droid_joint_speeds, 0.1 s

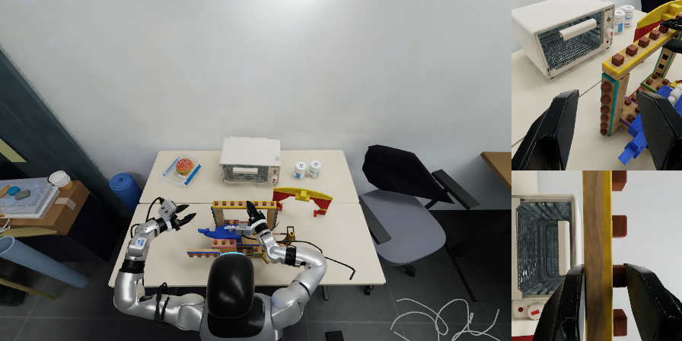R joints -69 -54 65 -32 -16 53 -4, 377 -30 210, 90 43 2, -2 0 100, 27. L joints -45 97 -7 0 -83 39 -39, 327 185 262, 65 -69 -31, -73 -69 0, 43. Camera -111 -44 1030, 63 -2 -78, -2 -100 1

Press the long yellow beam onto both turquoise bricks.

[0.06, -0.04, 0.01, 0.03, 0.02, -0.09, 0.03, 0.84, 0.00, 0.00, 0.00, 0.00, 0.00, 0.00, 0.00, 0.46]
